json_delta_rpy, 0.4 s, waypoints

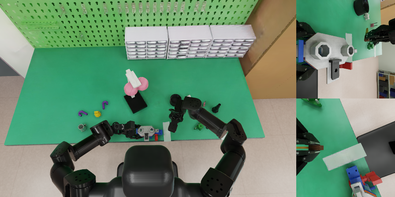R 445 -186 75, -1 -2 -100, 36 93 -2, 12. L 376 40 25, 3 -82 -57, -100 -3 -1, 56. Camera 28 -7 1248, 45 0 -89, 0 -100 0

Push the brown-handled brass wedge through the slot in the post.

{"right": {"position": {"x": -81.3, "y": 72.1, "z": 20.8}, "rotation": {"roll": 0.0, "pitch": 0.1, "yaw": 13.5}, "grip": 0.00}, "left": {"grip": 0.40}}
